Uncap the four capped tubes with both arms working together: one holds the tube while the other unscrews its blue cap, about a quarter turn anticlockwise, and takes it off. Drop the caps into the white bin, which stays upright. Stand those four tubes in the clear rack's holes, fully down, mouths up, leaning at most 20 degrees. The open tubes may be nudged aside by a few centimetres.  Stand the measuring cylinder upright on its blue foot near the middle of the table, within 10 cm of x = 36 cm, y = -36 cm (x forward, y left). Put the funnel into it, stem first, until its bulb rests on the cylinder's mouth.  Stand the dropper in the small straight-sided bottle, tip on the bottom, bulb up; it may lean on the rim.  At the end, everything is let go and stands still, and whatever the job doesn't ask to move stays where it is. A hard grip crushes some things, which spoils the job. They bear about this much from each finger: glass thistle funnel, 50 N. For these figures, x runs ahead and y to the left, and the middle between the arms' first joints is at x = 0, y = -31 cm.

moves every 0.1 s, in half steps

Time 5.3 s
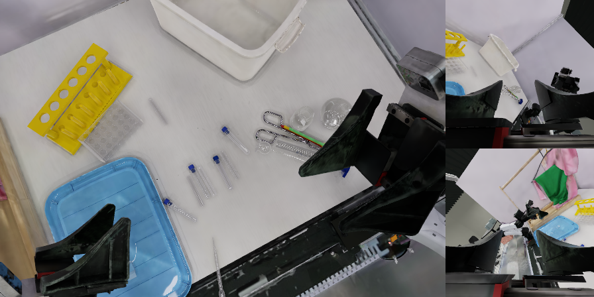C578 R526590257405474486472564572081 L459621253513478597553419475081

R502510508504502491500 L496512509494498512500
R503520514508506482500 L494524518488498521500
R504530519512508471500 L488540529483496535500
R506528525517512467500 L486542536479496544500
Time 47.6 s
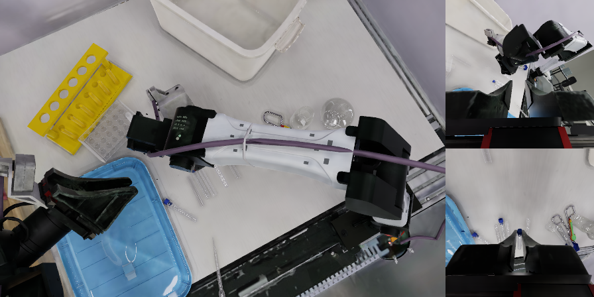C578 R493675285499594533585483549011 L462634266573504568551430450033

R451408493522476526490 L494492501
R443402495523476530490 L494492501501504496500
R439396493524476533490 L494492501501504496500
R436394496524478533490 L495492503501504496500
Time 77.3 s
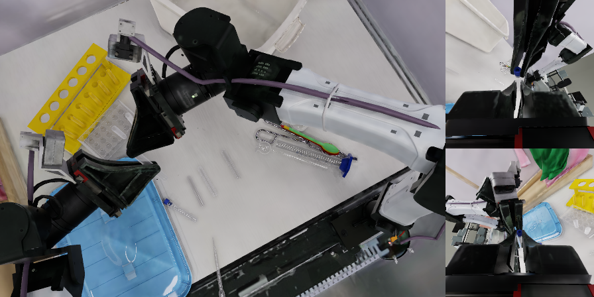C578 R463626277412515455476569569011 L472633274574502567547427451010

R496496501474458529490
R498496500477462526490
R503490497479464523490 L500504502
R510474498483466524490 L497506505
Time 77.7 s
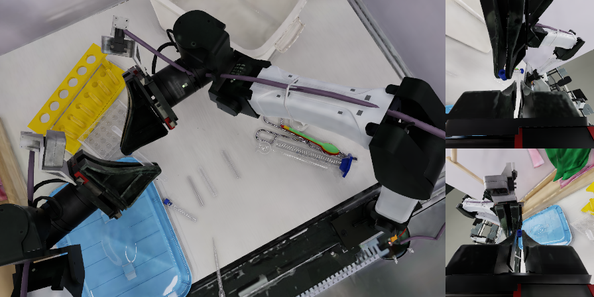C578 R459628278418500442462576554011 L473632273576501565546428448010

R512462499489470525490 L497506505
R513462501491472525490 L497506505
R512462506493476522490 L497504505
R512466506494478520490 L499504504
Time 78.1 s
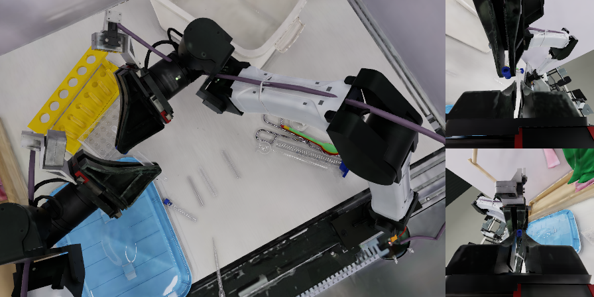C578 R458626278426488434450576542011 L473633273576501566546428448010

R514472507496482517490 L499502504
R515478505499486513490 L499502504
R517484504502492510490
R515488505503496505490
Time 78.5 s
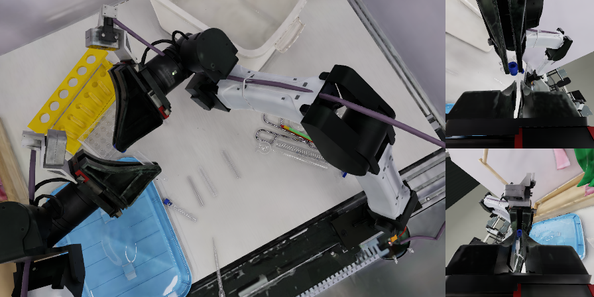C578 R459623278431483430444574536011 L472634273575502566546427450010

R512492508505498505490
R508496508
R506498509
R503502505
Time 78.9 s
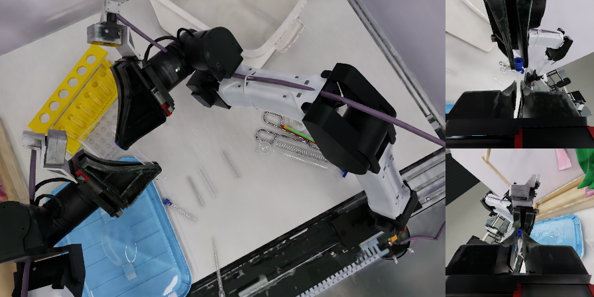C578 R460622278432482429442573538011 L472634274575502566546426451010

R500504502
R498504500
R498504500
R498504500
R498504500
R498504500
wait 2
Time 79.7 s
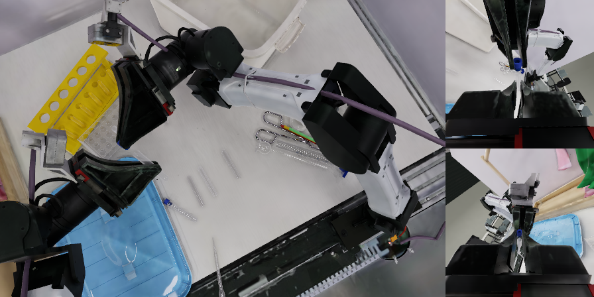C578 R460622279432483429442572538011 L472634274575502566546427450010

hold
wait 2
R507498511500508498490 L483506508506492509490
R513498520501516496490 L467514518510484518490
R526494535504528491490 L449522530516474527490
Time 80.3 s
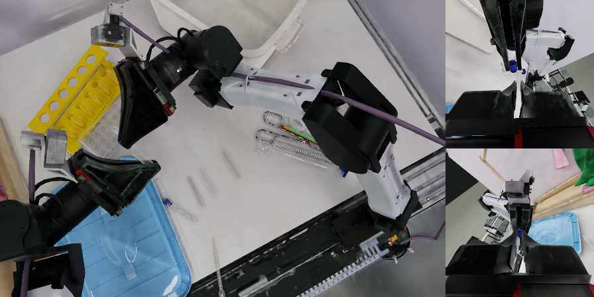C578 R461626280430485431446574539011 L471634275573503568550430450010

R537478545506536492490 L435526538520466534490
R543458554514544497490 L423528542523460538490
R544460558518546496490 L416528546524456542490
R545480563518548490490 L416526544524456542490
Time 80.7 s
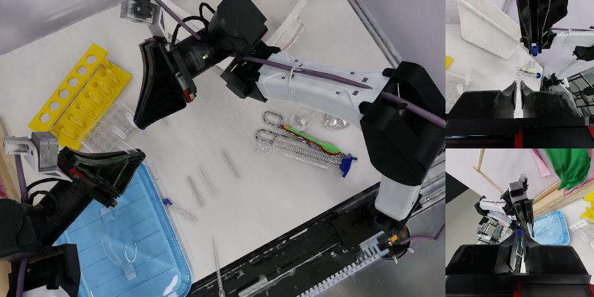C578 R467620288418490444456573552011 L463637280561507579568444453010

R549500571517550486490 L414528544524456542490
R554512576518550481490 L413528542522456542490
R559516577520548479490 L413528542522456542490
R545514555516534482490 L431520530520466532490
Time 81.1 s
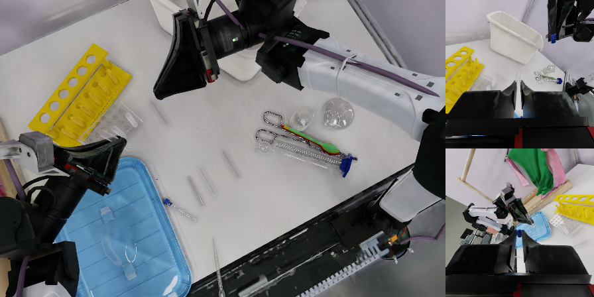C578 R475619300407500464475570567011 L453640287544508589584462462010

R548516550518530481490 L432516526520466532490
R553518552520528481490 L430514524520466532490
R550512548521524483490 L437514521519468529490
R558502556525524484490 L435518521519468529490
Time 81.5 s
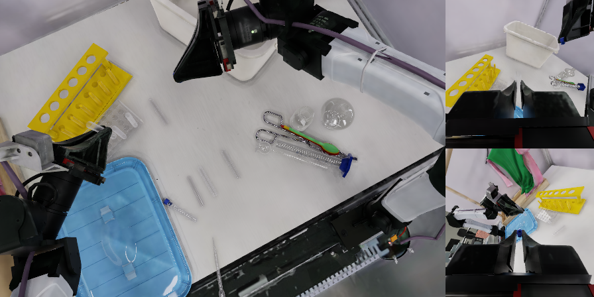C578 R482625309403513478492567573011 L446642292531506595593476471010

R559494558529520483490 L433520520519466530490
R555488551529516483490 L436518517519468529490
R560494554529514481490 L440522516519468530490
R561502552528512477490 L443524513522468532490
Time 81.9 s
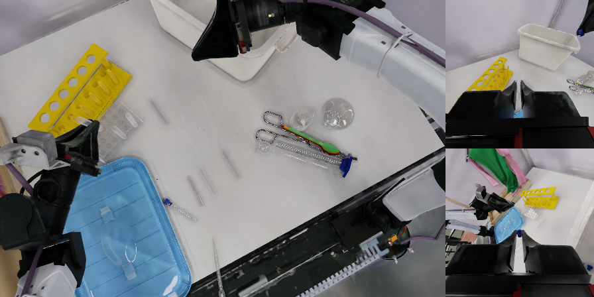C578 R489626320403524490506559581011 L438645296518503598598489482010

R558506546526510478490 L449524510521470530490
R559516550525508474490 L460528503516474525490
R557532553521504468490 L475526498513478522490
R552540550515504468490 L486520493512484518490
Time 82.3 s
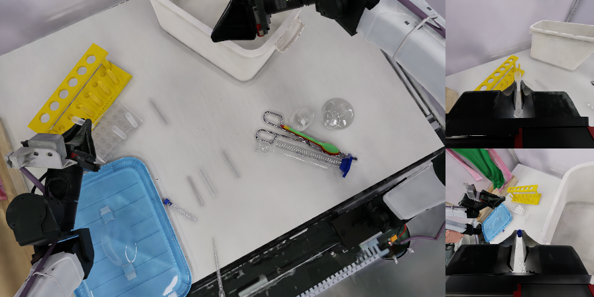C578 R497627329407536499517547587011 L433652298507501600600500493010

R552552550512502464490 L490534492505488511490
R555560545510500461490 L490546490497492507490
R550548538508498465490 L492542492495494503490
R546546532507498466490 L495542489494496501490
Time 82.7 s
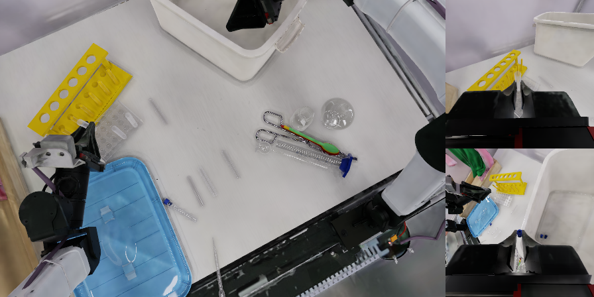C578 R504635338414552503527538588011 L432658298504503600600502496010

R543544525503498469490 L497536488494498501490
R535536521504496470490 L499532488494498501490
R531530518502496475490 L499528486
R524520507500498484490 L499520486
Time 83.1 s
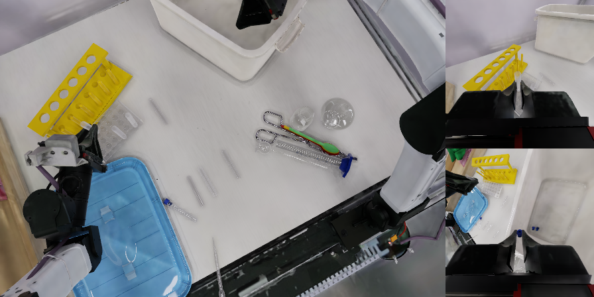C578 R508641342422562504531533589011 L432662298504506600600502496010

R521514503499498486490 L501522485498498500490
R517510504499498488490 L501520485498498500490
R514508509500498490490 L501518485498498500490
R514512509500498490490 L501518485498498500490
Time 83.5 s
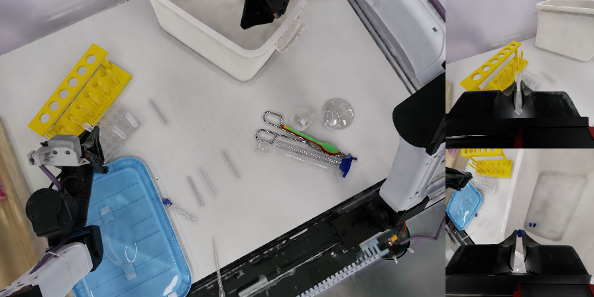C578 R511643344427568503532530590011 L432665298503508600600501497010

R513512505498500490490 L501518485
R511504502 L501520485496498501490
R506498501 L501520485
R503494497 L501514487
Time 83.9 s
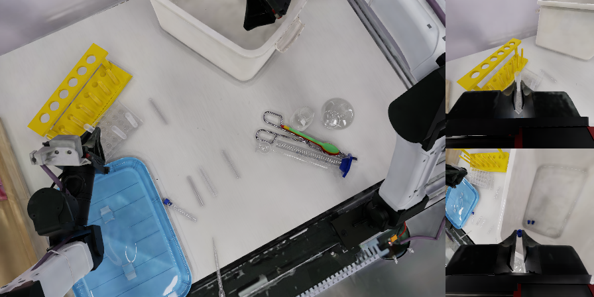C578 R512645345430571503534529589011 L432667298503509600600501497010

R502492500 L501514487
R500492500 L501510487
R500492500 L501508487
R498492500 L501506487
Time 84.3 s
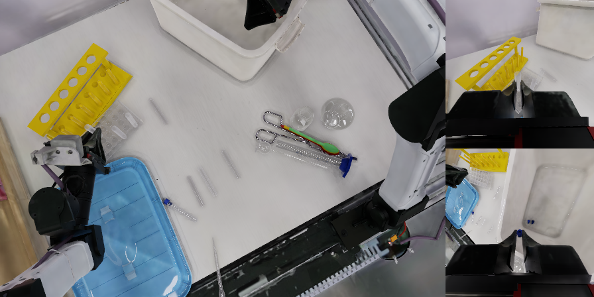C578 R512645345430572503534529589011 L432668298503510599600500497010

R498494498 L501506487
R498496498 L501504487
R497498497 L500500492
R497498497 L500496498
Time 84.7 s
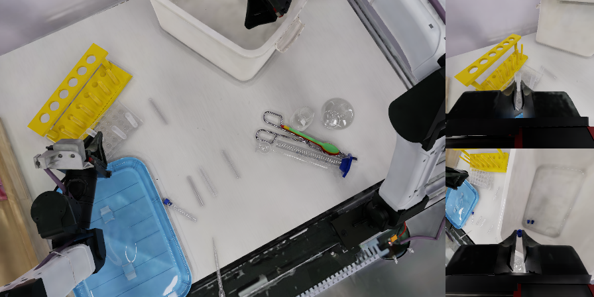C578 R512645345430572503534529589011 L432669296503511599600501497010

R497498497 L498494500
L498496500
hold
hold
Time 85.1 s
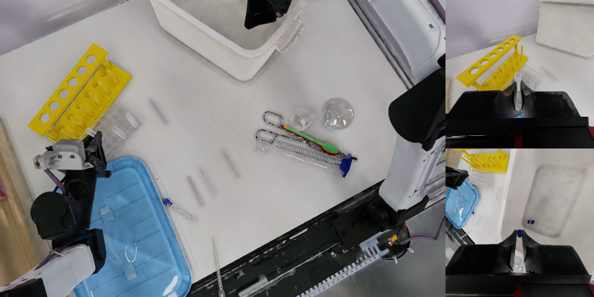C578 R512645345430571503534529590011 L432669296502510599600501497010

hold
hold
hold
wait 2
R500500500500500500518 L500502498498500498490
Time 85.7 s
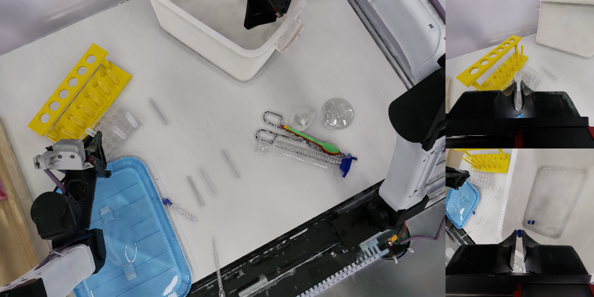C578 R512644345430571503533530590012 L432669296502510599600501497010

R500500500500500500518 L502506498
R497482476500500498516 L501508496
R492464455 L501510496
R490458449499502496500 L501510496
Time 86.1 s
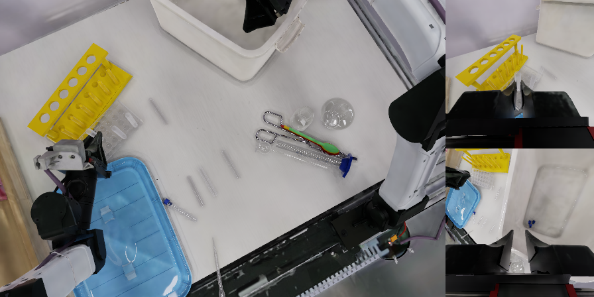C578 R512644344430571502534530589028 L432669296502510599600501497010

R485454427501502494500 L502510498496500499490
R480458412500504492500 L502510498
R480468402499506488500 L500512498
R476484405501508487500 L502514498
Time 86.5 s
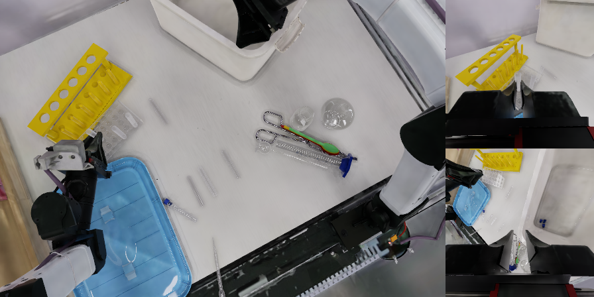C578 R508638330431572500532531589028 L432669296502511599600501497010

R476498411504510489500 L502516498
R473510418506512488500 L501518496495500497490
R469514427508514490500 L501520496493500497490
R465516436512514491500 L502518498
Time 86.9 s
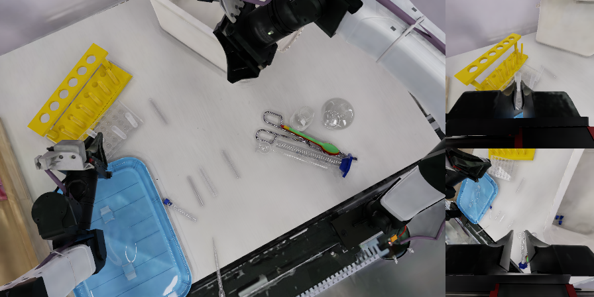C578 R504640314435576498534531589028 L432670296502511599600501497010

R463518439513516493500 L500518498
R475512465514514497500 L500518498
R474512467514516497500 L500520498495500497490
R471516464514516499500 L500520500495500497490
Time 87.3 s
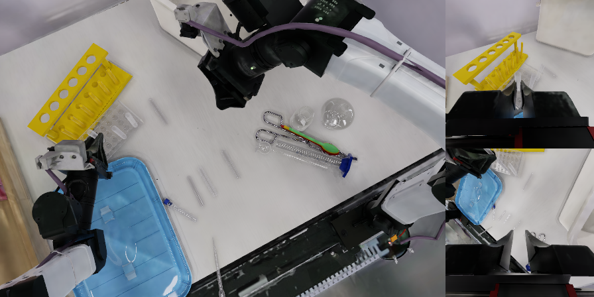C578 R500644304439579500537529588028 L432671296503512599600501497010

R466524450514516497500 L500520500495500497490
R473516461514512497500 L500514500
R469514462514512499500 L498512502
R470518466515516501500 L498512502496500499490
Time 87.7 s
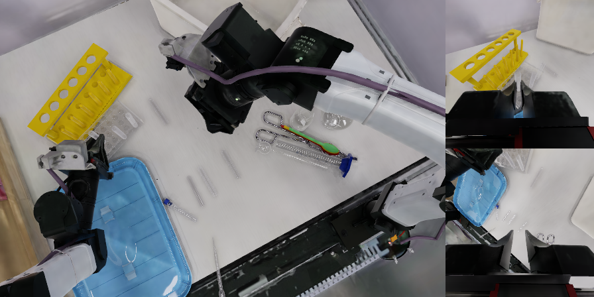C578 R495648294441581501538527588028 L432672296503513599600500497010

R468528452516516498500 L500514502
R473518463514514499500 L500512502
R469516464515514501500 L499514504
R468520468515516503500 L499516504
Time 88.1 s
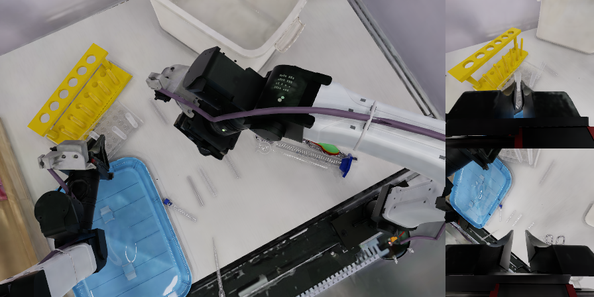C578 R492653285444583503540524588028 L432673295503514599600500497010

R468534458516518498500 L499516504495500497490
R474524465514514499500 L499510506
R469524464515514501500 L497508507
R468534468516516500500 L497510507
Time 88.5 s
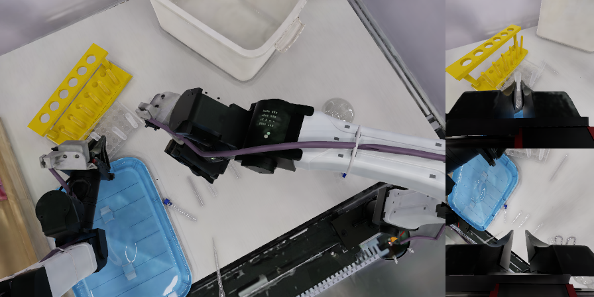C578 R488656276445584505541521589028 L432674295503515599600500497010

R466552459516518496500 L497512507
R472546467514514497500 L498510509
R470550466513516495500 L498504509
R471550470516518496500 L498498509
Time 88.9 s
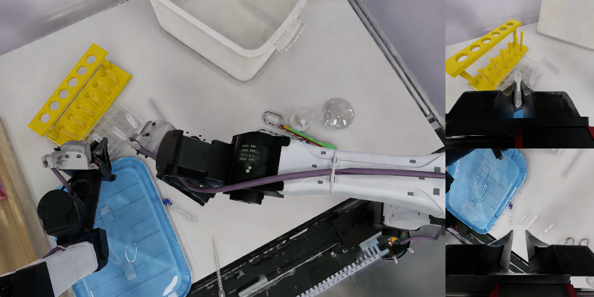C578 R485662267448585509544517588028 L432677295503517598600499497010

R466558461518518496500 L496494511
R472546469516514498500 L496494511
R475548473516514498500 L496492511
R478544485516516500500 L498492509
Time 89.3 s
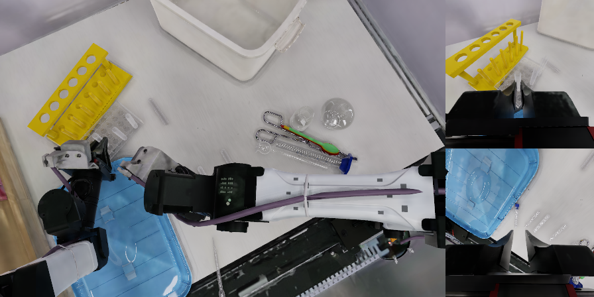C578 R481669259451587512545513588028 L432677295503517598600499497010

R476548487518518500500 L498492509
R480548484518516498500 L499494504
R482538486516512500500
R485530499515512501500
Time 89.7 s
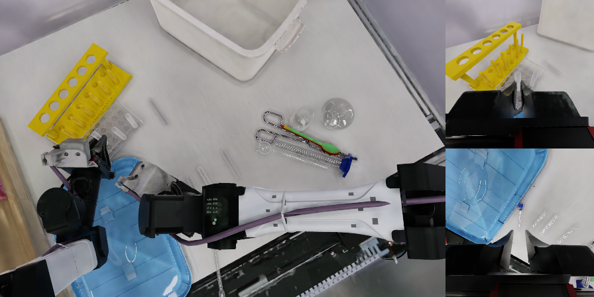C578 R480676254455588515548509588028 L432676296503516599600499497010

R485522507515512503500
R486522511513512503500
R486522511513510503500
R486520511513510503500
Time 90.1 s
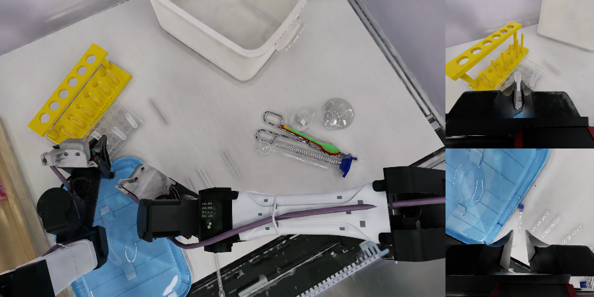C578 R479679254456588517549508587028 L432676296503516599600499497010

R488520511515510503500
R490520509515508503500
R490516509513508503500
R490508510513508505500
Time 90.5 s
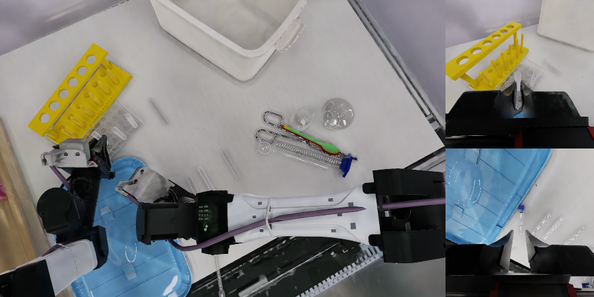C578 R479681253457589518550507586028 L432676296503516599600499497010

R492506512513508505500
R492504512513508505500
R494506512513506503500
R494506512511506504500
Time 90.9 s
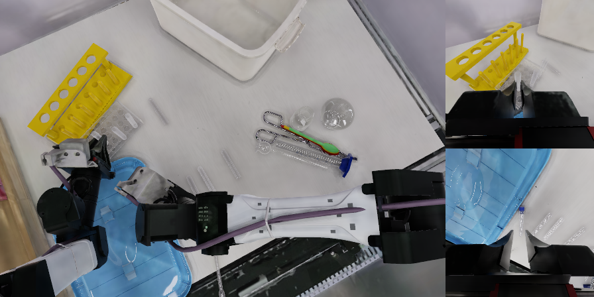C578 R478681253456588520551506586028 L432676296503516599600499497010

R496506511511506502500
R500506510508506500500
R502506510506504499500
R503504505
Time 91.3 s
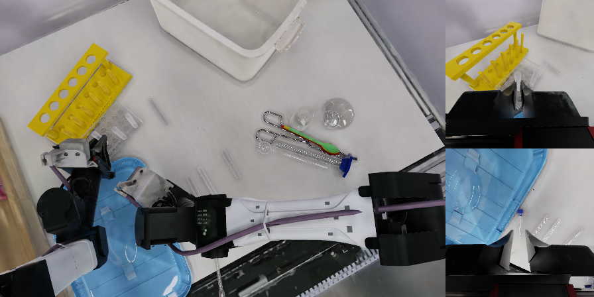C578 R477682255456586524553503585028 L432676296503516599600499497010

R503502503
hold
hold
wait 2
R501512496500498498500 L500500500498500500524
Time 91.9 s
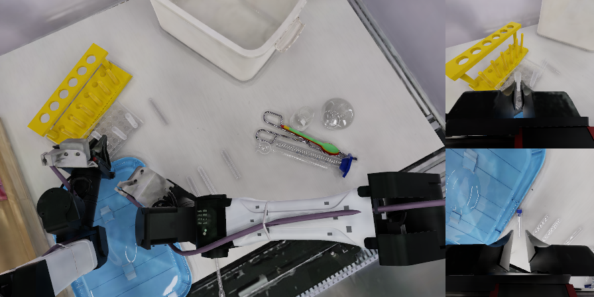C578 R477682255456586525553503585028 L432676296503516599600499497011

R499520496499498496500 L500500500498500500524
R499528494499498494500 L500500500498500500522
R499522496499498494500
R497516497
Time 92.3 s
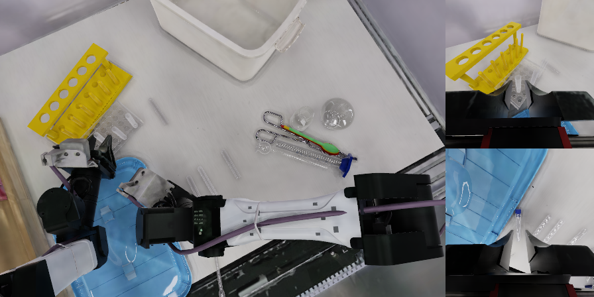C578 R478686255459588525553501585028 L432676296503516599600499497033

R493510495500498498500
R493506495
R493510495
R491508496500498498500
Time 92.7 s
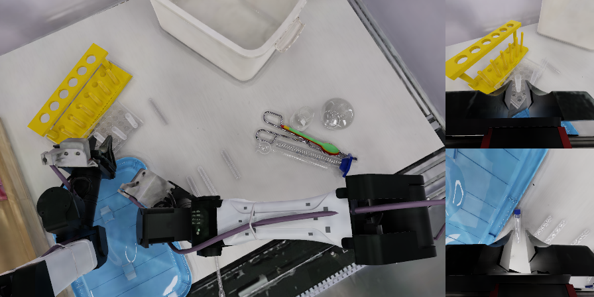C578 R479689255461589525553499585028 L432677296503517598600499497033

R489504496
R491500496
R489498496
R489498496
R489498496
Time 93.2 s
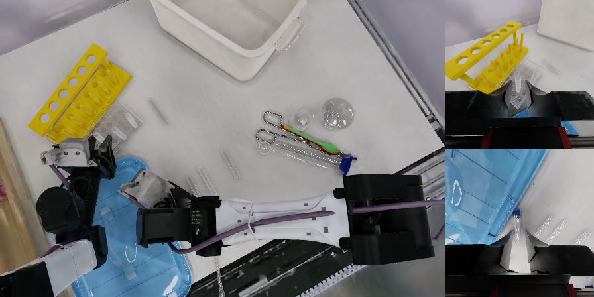C578 R479689255461589525553499585028 L432676296503517598600499497033

R489498496
R491498496
R495498497
R499498496
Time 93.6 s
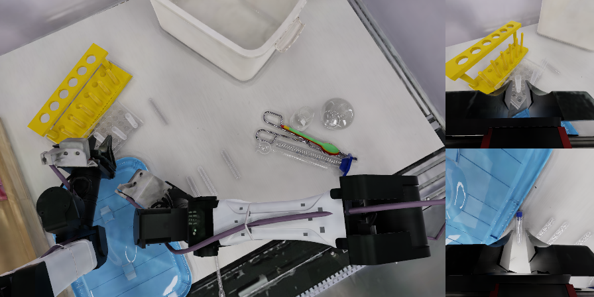C578 R477689255461589525553500585028 L432676296503517598600499497033

hold
hold
hold
R502498498500500500472
R502498500500500500472
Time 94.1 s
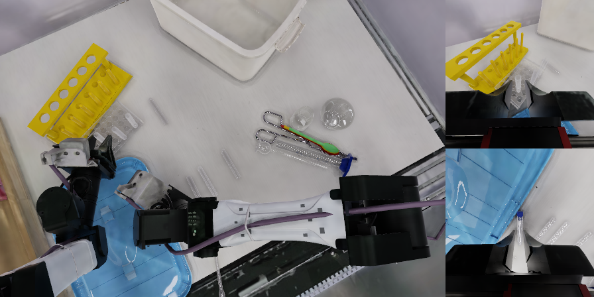C578 R477689254461589525553500585014 L432676296503517598600499497033

R502498500500500500482
R502498502498500500491
R502498502498500498491
R502498502500500498491
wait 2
R502472500498498500491
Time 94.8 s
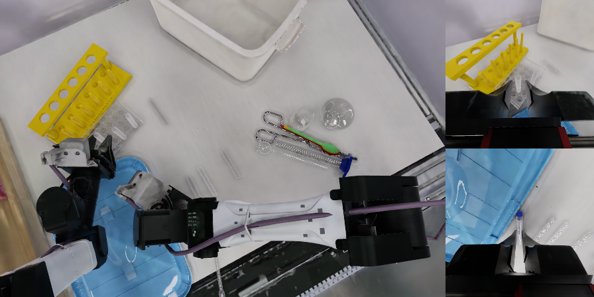C578 R477689254461589525553499585010 L432676296503517598600499497033

R502446500
R527444486499486504491
R546448475500480510491
R561458470501476514491
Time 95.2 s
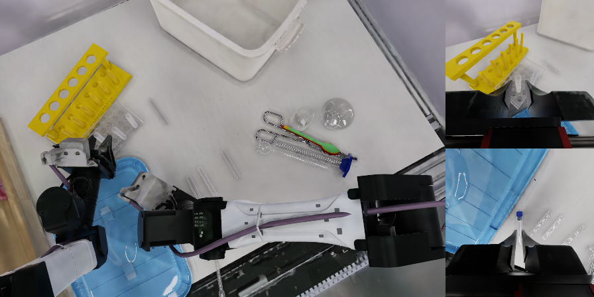C578 R481686254462590523550499587010 L432676296503517598600499497033

R553478470501476514491
R531494472499478515491
R518506479499482513491
R511506485499484513491
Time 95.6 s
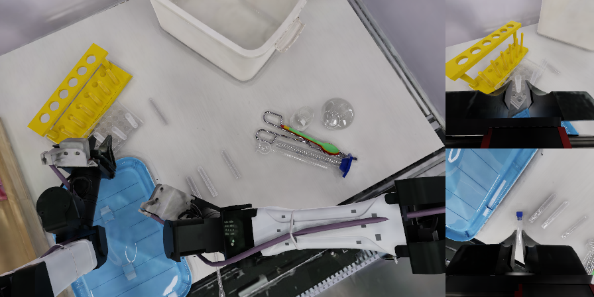C578 R491686250459589519540499592010 L432676296503517598600499497033

R502502489500488510491
R492498492500492510491
R487500495500496508491
R489506496499498506491
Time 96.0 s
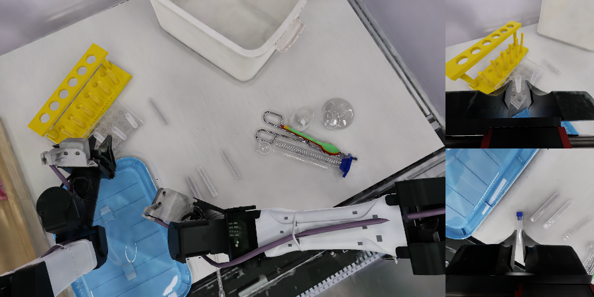C578 R492687249458589517537499593010 L432676296503517598600499497033

R491512496499498504491
R493514497
R493514497
R493510497
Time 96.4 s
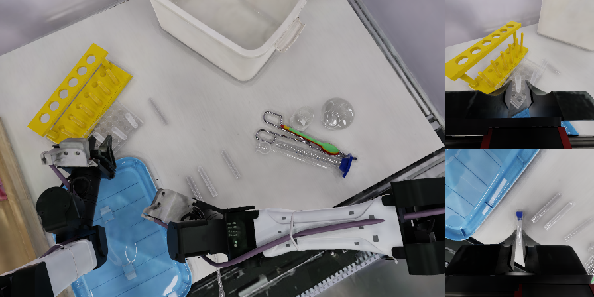C578 R491688249458589517536499593010 L432676296503517598600499497033

R495508497
R496508499
R496508499
R498508498
